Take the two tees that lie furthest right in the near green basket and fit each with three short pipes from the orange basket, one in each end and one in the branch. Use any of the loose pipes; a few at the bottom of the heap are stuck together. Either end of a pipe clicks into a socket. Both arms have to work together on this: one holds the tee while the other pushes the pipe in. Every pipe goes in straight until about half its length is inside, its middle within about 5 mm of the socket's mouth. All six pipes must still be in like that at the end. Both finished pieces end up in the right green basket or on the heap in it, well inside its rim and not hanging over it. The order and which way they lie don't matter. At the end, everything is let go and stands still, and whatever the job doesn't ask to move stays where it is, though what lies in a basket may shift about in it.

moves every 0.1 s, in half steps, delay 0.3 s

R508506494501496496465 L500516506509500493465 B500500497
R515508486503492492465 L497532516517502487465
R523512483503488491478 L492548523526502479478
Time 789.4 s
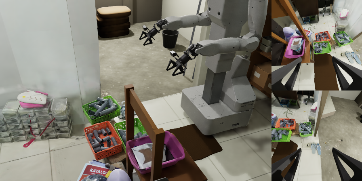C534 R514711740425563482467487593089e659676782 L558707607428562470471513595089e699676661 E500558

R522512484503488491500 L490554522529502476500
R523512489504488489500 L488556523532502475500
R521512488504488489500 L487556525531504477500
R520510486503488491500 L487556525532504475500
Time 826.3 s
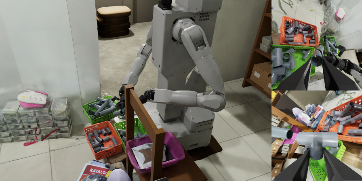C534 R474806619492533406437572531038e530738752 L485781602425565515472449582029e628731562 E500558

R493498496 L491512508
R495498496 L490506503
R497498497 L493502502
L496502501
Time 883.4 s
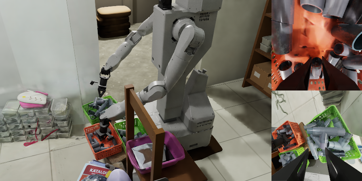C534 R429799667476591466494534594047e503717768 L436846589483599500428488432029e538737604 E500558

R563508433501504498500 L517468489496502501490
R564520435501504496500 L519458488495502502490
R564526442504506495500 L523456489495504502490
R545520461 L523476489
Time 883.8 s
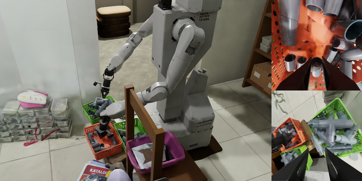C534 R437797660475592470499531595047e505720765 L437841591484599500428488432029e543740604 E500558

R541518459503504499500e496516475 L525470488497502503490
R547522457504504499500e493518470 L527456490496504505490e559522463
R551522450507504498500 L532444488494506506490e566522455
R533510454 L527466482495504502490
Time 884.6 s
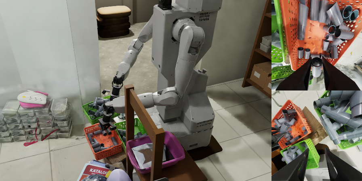C534 R456804641477594476506526596047e507729753 L443821590477597498425481437029e562746595 E500558

R521508452504508501500e417468453 L540478476492506506490
R525510445504508501500e420472439 L546472484491510508490
R535516434504506501500e427480424 L552462490492512512490
R530512445e453490440 L542482487493508508490
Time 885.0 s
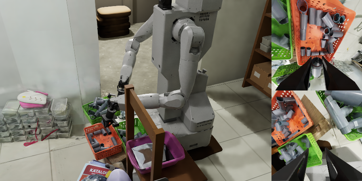C534 R467808635479596480509522597047e498726748 L448812588471596495423474441029e572747587 E500558

R525514445502502501500 L548490485491510508490
R531526447502506501500 L556488485490514511490
R542540451504506499500 L563476483488516517490
R534526463 L553496487491510508490
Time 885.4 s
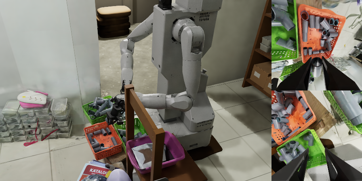C534 R474810626479596483512520597047e487722737 L455805587465593493422466447029e583746581 E500558

R534532463503502499500 L558496486491510508490
R533546467503504499500 L560486485489514513490
R529552470504506499500 L563478488488518517490e589478457
R535548472 L568496485488514511490e580474458
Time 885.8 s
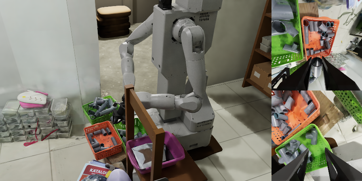C534 R479816618478597486515517597047e486724726 L464801585456589491421456456029e597745576 E500558

R532544479 L555498483491512508490
R520536484e539534484 L545496492494510506490
R512530489503502499500e540532488 L534494495496508507490
R518526498 L525500496496504505490
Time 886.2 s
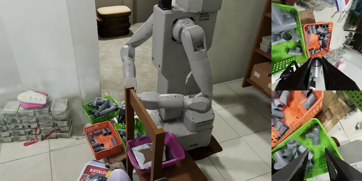C534 R482823613478597489518515597047e489728719 L474796582445583489423445468029e610741570 E500558

R518524502 L522504497497504503490
R509518499 L521502495497504503490
R505516498 L519498494497504503490
R506514496 L519500494496504501490
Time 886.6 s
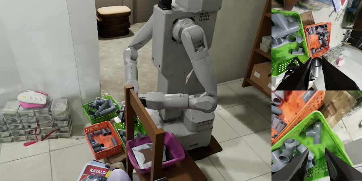C534 R485827611478597490520515597047e495732717 L479795582441580490424441473029e617738568 E500558

R506514496 L519502494497506503490
R506514496 L516502495497504503490e523498506
R507512498 L515506494e518502510
R509510499e512512502 L510508501
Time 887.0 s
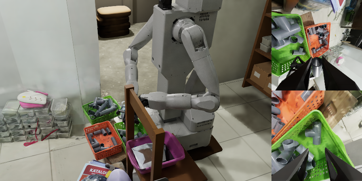C534 R484829611478597490520514597047e495732716 L481793581439578490425438475029e621737566 E500558

R509508499e512512502 L504506506
R512510502 L502504505
R504506499 L503506503
R499504497 L501506503
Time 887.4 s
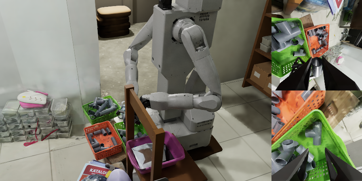C534 R484830611478597490519515597047e496733715 L483793579438577489426437477029e623736567 E500558

R498504499 L502506501
L502504501
L500504500
R500504500
hold
R500504500
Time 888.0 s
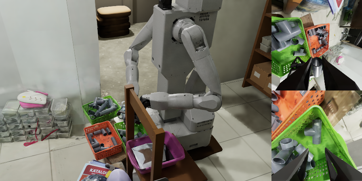C534 R486830611478597490519514597047e497734715 L483793580438578490426437477029e623736567 E500558

R500504500
R500504500
R500504500
R498512499 L500504500
R498518499 L500504500
R497528497 L500504500
R498534493 L502504501
R496538492497502501500 L500504500
R499536491
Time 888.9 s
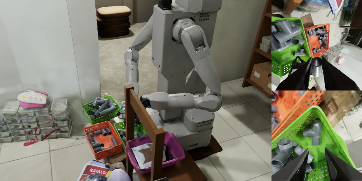C534 R485832611478597491519514597047e497734715 L483793580438578489426437477029e623736567 E500558

R500532494
R499530496 L502504501
R498526493e520516490 L502504501
R498524493e520516490 L500504500
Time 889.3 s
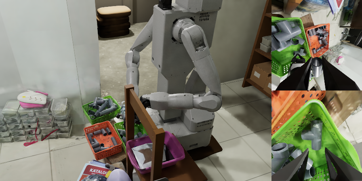C534 R484838610477597490520515597047e500735712 L483793580438578489426437477029e623736567 E500558

R504526495 L500504500
R506526496
R503524497 L500504500
R501522496 L500504500
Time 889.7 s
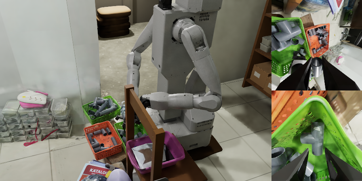C534 R482842609477597490521515597047e503737710 L483793580438578490426437477029e623736567 E500558

R501518496 L500504500e503508510
R502516494 L500504500e503508510
R504510495498500499460 L501506503
R503506497498500499460 L502506501
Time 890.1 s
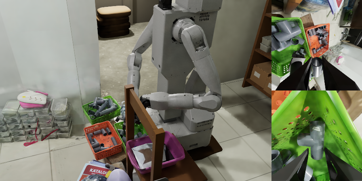C534 R482846609477597490520515597047e504738708 L483793580438578489426437478029e623736567 E500558

R503504499498500499462 L501504498
R503506499500500500462 L501504498
R503506499500500500462 L500504500
R503496499 L496502501498504506490
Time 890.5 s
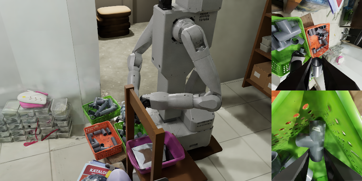C534 R482847609477597490520515597038e505738707 L483793580438578490426437477029e623736568 E500558

R504486499 L493500502496506511490
R502468507 L489498502492508518490
R499452504 L487498506490510522490
R493440508 L485498506490512524490
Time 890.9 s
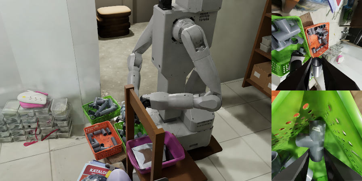C534 R482846608477597490520515597038e504738707 L483792581436576490427435479029e624736568 E500558

R485428507 L489500509490514524490
R485440506 L492502504490510518490
R484440509494498500490 L491502501490510518490e508504507
R486436516492498499490 L484496503490512524490e508504509
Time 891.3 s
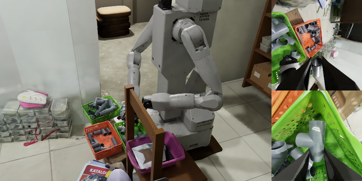C534 R486837609479597490520514597038e502737712 L479789583423563491438422488029e626735569 E500558

R481446523494498500490 L489500507491510520490
R474450533487496500490 L489502507491510520490
R472444537479494499490 L482496509489514526490
R478462533483496500490 L487500506492510518490
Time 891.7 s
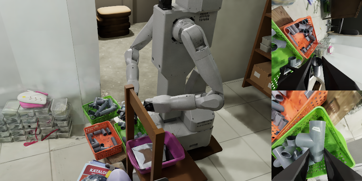C534 R486825610480597485518519597038e498733720 L476788583413550494450413499029e628735569 E500558

R474474546481494500490 L486500504492510518490
R477470543470488496490 L477492505488514528490
R479456537462486493490 L473486505486516535490
R470464551466488495490 L473492504486516533490e477516505
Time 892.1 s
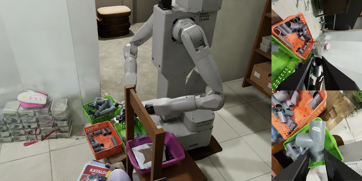C534 R482815615481594473515530594038e495729734 L475788585407537498463407507029e628735569 E500558

R474472538470490496490e528488577 L475494504485516531490
R481474523473490497490e537500557 L474494508487514531490
R499482510478492497490 L471490509487514531490
R513490505482492496490 L473492512488514530490
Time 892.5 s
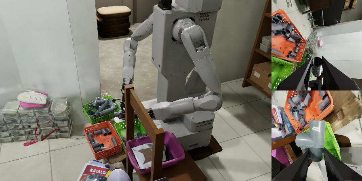C534 R477807620488585448508553584038e495723749 L471784587401514507487403519029e624736569 E500558

R502498505491496497490 L476498513489512526490
R497500503e519514507 L480504516491510520490
R497504503e523518501 L485504512496506511490
R499506502 L490504511497502508490
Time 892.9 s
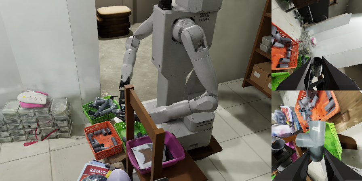C534 R476802622493576435505565576038e500723756 L467782589402494517510404527029e618738569 E500558

R510512501 L492506512498502506490
R506508500 L490506516498502506490
R496502499e517516500 L492506510
R494500500e522516499 L495504509
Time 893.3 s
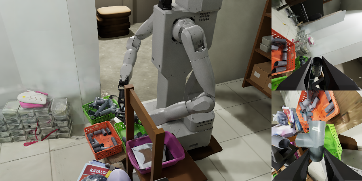C534 R475802622493575434506566575038e503724757 L465783592403487522519406529029e614740570 E500558

R498504499 L497506509
R508510501 L496508511
R504506501 L496506507
R496502501 L495500502
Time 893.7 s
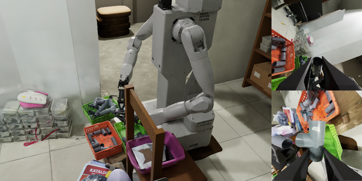C534 R474801622492575434505566575038e504725757 L465784594404486522520407530029e613741571 E500558

R496502501 L496498501
R496502501
hold
R500504500
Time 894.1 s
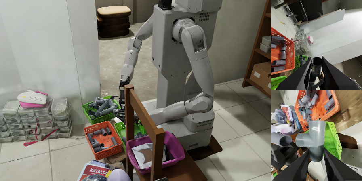C534 R476802622494575435505566575038e505725757 L465785595404486522520407530029e613741572 E500558

R500504500
L500504500
hold
R500504500 L500504500
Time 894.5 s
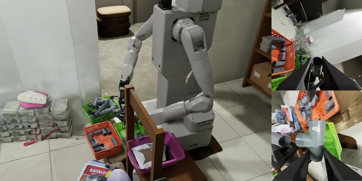C534 R476802622494575435505566575038e505725757 L464784595404486522521407530029e612741572 E500558

L500504500
R500504500 L500504500
R500504500 L500504500
R500504500 L501508504
R500504500 L501512509500502500490
L501520515503504499490
R500504500 L502524520503504497490
R500504500 L502524520503504497490
R500504500 L503522522505504498490
R500504500 L502522520
R500504500 L500522517
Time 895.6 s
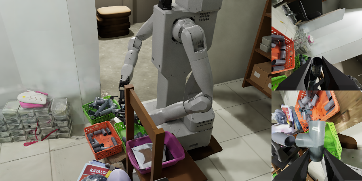C534 R476802622494575435505566575038e505725757 L465787597404486524521407529029e612742573 E500558

R498504499 L499522510
L497522503
L496524499
L495526496
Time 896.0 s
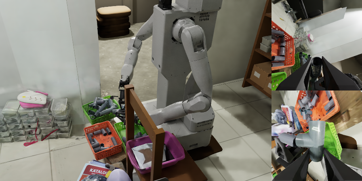C534 R476802623494576435505565576038e505725757 L465790601404486525521406527029e610743576 E500558

L498520499496500501490
L497516501492500499490
L502508505485498499490
L506502508479496499490
